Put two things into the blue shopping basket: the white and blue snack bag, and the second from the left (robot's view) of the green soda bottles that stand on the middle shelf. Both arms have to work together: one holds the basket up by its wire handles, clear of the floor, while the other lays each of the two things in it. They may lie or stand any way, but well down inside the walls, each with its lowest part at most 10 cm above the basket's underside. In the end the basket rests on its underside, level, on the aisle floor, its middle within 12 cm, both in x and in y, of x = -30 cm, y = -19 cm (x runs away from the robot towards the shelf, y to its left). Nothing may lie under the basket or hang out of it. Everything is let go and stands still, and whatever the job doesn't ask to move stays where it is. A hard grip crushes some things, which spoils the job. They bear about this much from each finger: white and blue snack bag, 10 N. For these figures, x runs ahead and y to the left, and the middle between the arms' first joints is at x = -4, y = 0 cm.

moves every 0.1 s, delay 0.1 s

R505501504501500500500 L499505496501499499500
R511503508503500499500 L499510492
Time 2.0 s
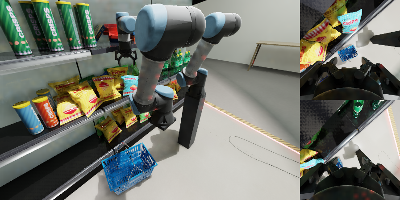C531 R546568568498600500600502510085 L462568475500600502599500511085

R527507520507501498500 L497525480503497496500
R542511530511502497500 L495538469505496495500
R559515542515502496500 L493555457507494492500
R572519551518503496500 L491568448509493490500
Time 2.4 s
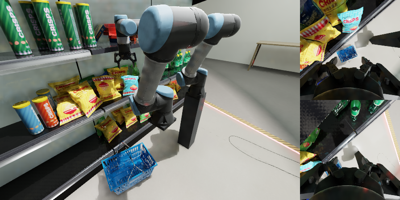C531 R551569572499600506600500509085 L461572472502600505599498513085

R580522558521503495500 L490578442509492489500
R584524562523503495500 L490584440509491488500
R584527565525503495500 L490587439509491487500
R584530567527503495500 L490590440509491486500
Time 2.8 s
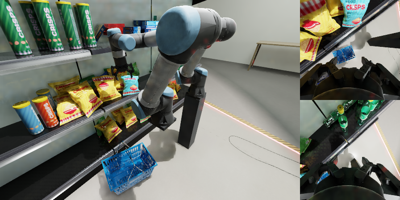C531 R571574588503597525600495506085 L457592457511598513597487519085

R579533568529503496500 L490592442508491486500
R574536568530502496500 L490593443508491485500
R563537564530502498500 L491594445507491485500
R553538559530501498500 L491595446507492485500
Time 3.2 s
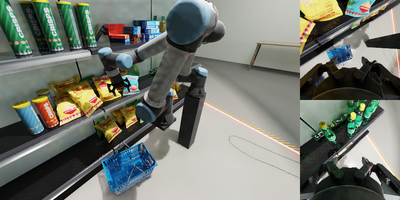C531 R587580604506589545600492503085 L454611446520596520594476524085

R540537552528500500500 L491596449506492484500
R530536546527500500500 L491597451506492484500
R519535540525499501500 L491598453505493483500
R512534536523499502500 L492599455504493483500
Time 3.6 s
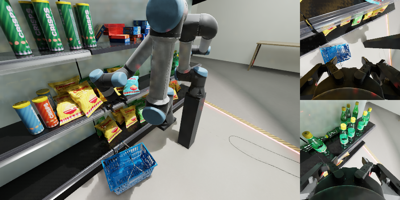C531 R598589618507575565600491500085 L451633434530592527588463529085

R504533531521499502500 L491600457504493483500
R499533528520498503500 L491600459503494483500
R494532524519498503500 L490601462503494483500
R490532522519498504500 L490602464502494483500
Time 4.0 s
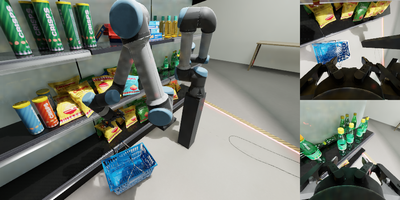C531 R600597628505560580600492499085 L447660422542585532579449532085

R485532521519497504500 L490603466502495482500
R481533520519497505500 L490603468502495482500
R473535519520496505500 L490597471501496483500
R468537518520496506500 L492591474501496484500
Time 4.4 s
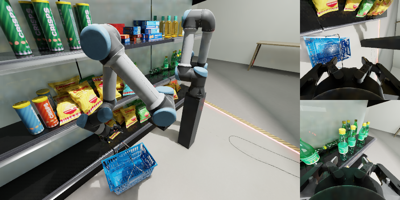C531 R598603633502548588600495500085 L444681415551579535571439535085

R468533515518496505500 L494573480500497487500
R469529511516496505500 L497557485500498489500
R477521506511497503500 L499538490500499493500
R485514503507498502500 L501523494500499495500
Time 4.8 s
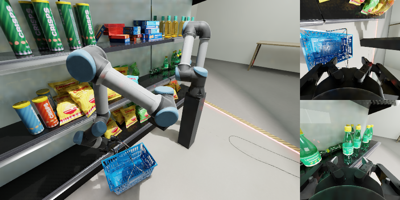C531 R590611638497532595600499503085 L441701410559572536562431536085

R491509501503499501500 L502512496
R495505500 L503506498
R497503500 L503503498
R498502499 L504502499
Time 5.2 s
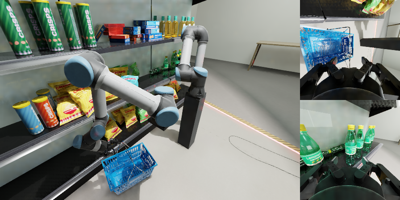C531 R588613638496529596600499504085 L441703409560571537561430536085

R499502499 L503501499
L503501499
hold
hold
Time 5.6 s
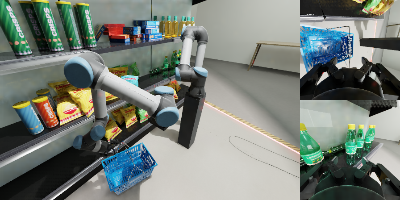C531 R588613638496529596600500504085 L442704409561571537560429537085

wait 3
R501500506 L503503503
R501501511 L506507505
R502502528500500500492 L516518511500501501462
R503503542501500500492 L525528517500501501462
R502502551501500500492 L533538522500502501462
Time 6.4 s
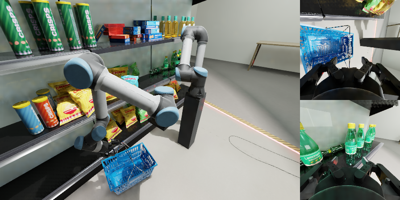C531 R588614642496530595600500504085 L444706410561571536561429536085

R501501556 L539545526
R500499555 L539545525500501500472
R499498553 L538543524500501500487
R498497545 L532536520
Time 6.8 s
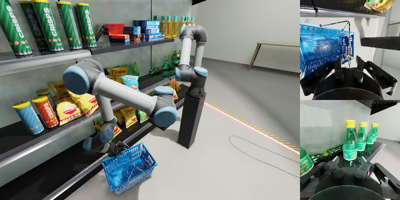C531 R588615653496530595600500504077 L452716415561571536561430536047

R498497539 L526529517
R499496527 L518519512
R499496518 L511512508
R500497510 L506506505
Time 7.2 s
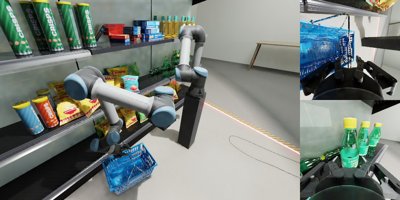C531 R588615663496530595600500504077 L459723419561571535561430536047

R500497506 L503503503
R500497503 L501501502
R500497502
R500497502
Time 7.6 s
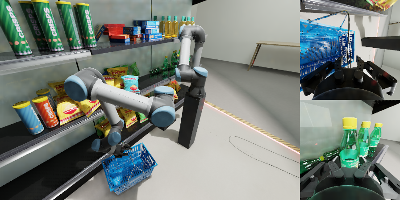C531 R588615664496530595600500504077 L460724420561571535562430536047

R500498501
hold
hold
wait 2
R500500500500500500460 L500500500500500500460
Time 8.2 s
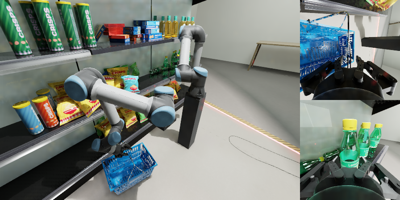C531 R588615664496529596600500504077 L460724420561571535561430535047

R500500500500500500460 L500500500500500500460
R500500500500500500460 L500500500500500500460
hold
R500500500500500500460 L500500500500500500464
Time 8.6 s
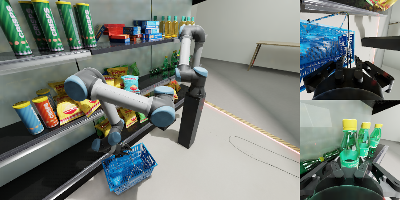C531 R588615664496529596600500504056 L460724420561571535561430535022

R500500500500500500460 L500500500500500500478
R500500500500500500460 L500500500500500500493
R500500500500500500460 L500500500500500500493
L500500500500500500494
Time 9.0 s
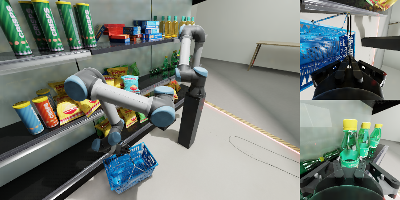C531 R588615664496529596600500504055 L460724420561571535561430535006

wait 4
R500499499 L501495498
R500498499 L503490497
R500495498 L507477491
R500493497 L509466486500498500494
R500490494 L510457472500491500494
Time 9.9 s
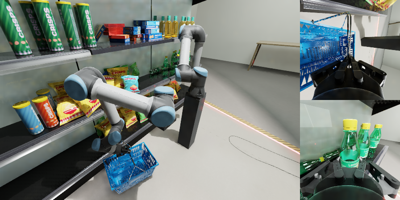C531 R588614664496529596600500504055 L461722419561571535561429535006

R500488491 L510451460500484500494
R501487485498501501490 L509446449500475500494
R501486481 L509443441500468500494
R502489475497502500490 L511435453500467500494
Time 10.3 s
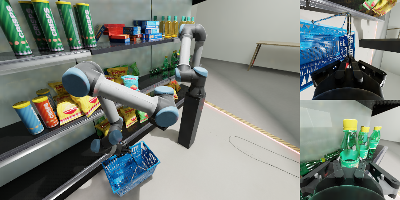C531 R588611662496529596600500504055 L464710409556571544555429544006

R503491470497502500490 L514427468500467500494
R503494466496503500490 L517425496500476500494
R504496463496503500490 L519425520500483501494
R504497462496503500490 L520431541500493501494
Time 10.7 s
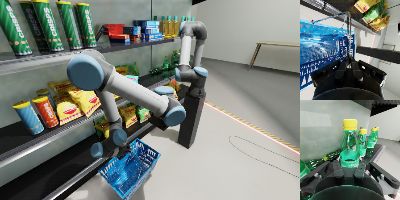C531 R588608654498532595600500502055 L467693403544570556543429556006

R504497462496503500490 L520436555500499501494
R504497464496503500490 L519443565500505500494
R504497465496503500490 L518447571500508500494
R504498469497503500490 L518451575500511500494
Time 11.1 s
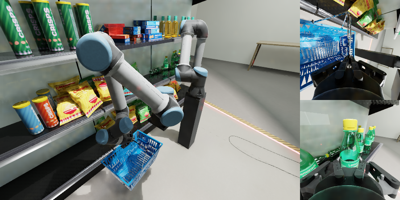C531 R588608646500535594600501500055 L472678417543571556543429556006

R503498472497503500490 L517454577500513501494
R503498477498503500490 L516459573500513501494
R503499480 L515464568501513501494
R503499485 L512472555501511501494
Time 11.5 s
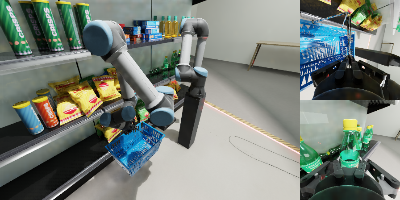C531 R589607639502537593600501498055 L476668435549571551548429552006

R502500489 L509478543501508500494
R502500493 L505486528501505500494
R502500496 L502491517500503500494
R502500497 L500495509
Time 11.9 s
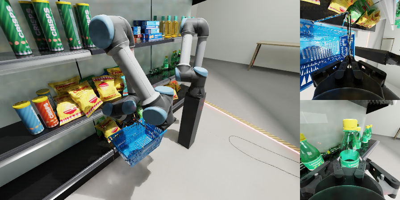C531 R589607637502537593600501498055 L478663443552570548551429548006

R502500498 L499497505
R502500499 L499498503
L499498502
L499498501
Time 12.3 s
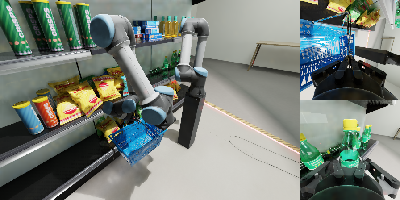C531 R589607636503537593600501497055 L478663445553571547552429548006

hold
hold
hold
hold
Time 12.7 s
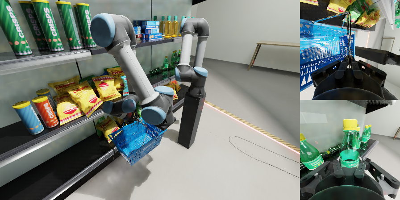C531 R590607636503537593600501497055 L478662445552571547552429548006

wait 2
R494502495496501499490
R489504490493501499490
R476510474485503498490
R463515459479505497490
